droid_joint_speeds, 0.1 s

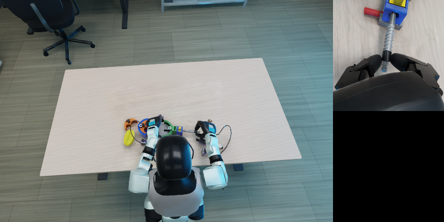R joints -16 -20 2 6 -43 11 6, 310 -151 50, 16 52 -84, 98 0 19, 16, tips -11 67 125, -8 90 121, -47 42 56. L joints -37 5 -14 17 65 27 -22, 341 53 42, -5 -41 -91, 99 -14 0, 88, tips 18 27 125, 20 132 131, 46 40 54. Camera -112 27 1105, 47 -1 -88, -5 -100 -2

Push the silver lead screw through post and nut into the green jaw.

[-0.03, 0.08, 0.06, -0.05, -0.07, 0.12, 0.00, 1.00, 0.000, 0.000, 0.000, 0.000, 0.000, 0.000, 0.000, 0.000, 0.000, 0.00, 0.00, 0.00, 0.00, 0.00, 0.00, 0.00, 0.00, 0.000, 0.000, 0.000, 0.000, 0.000, 0.000, 0.000, 0.000, 0.000]
